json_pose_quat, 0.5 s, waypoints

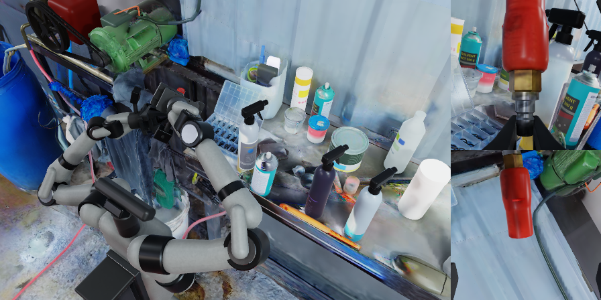R 319 90 298, 66 60 -45, -40 78 47, 89. L 340 152 180, 56 -80 20, -82 -52 24, 10. Camera -299 -523 1053, 54 38 -75, 58 -81 0
{"right": {"position": [0.319, 0.090, 0.298], "rotation": [0.419, -0.078, 0.847, 0.319], "gripper": 0.089}, "left": {"position": [0.340, 0.152, 0.180], "rotation": [0.439, 0.594, -0.220, 0.637], "gripper": 0.010}}

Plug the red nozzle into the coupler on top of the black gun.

{"right": {"position": [0.313, 0.103, 0.261], "rotation": [0.433, -0.099, 0.855, 0.267]}, "left": {"rotation": [0.439, 0.593, -0.220, 0.638], "gripper": 0.000}}
